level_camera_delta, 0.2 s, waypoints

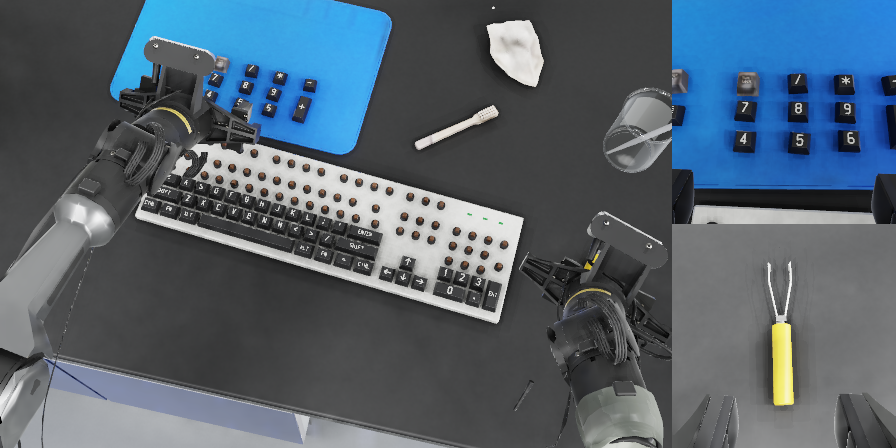R 288 888 277, 30 81 50, 87 -1 -50, 37. L -152 880 502, 19 70 69, 96 2 -29, 70. Camera 990, 0 93 36, 100 0 0

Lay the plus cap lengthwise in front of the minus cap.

R500500500500500500501 L497504500499499499501
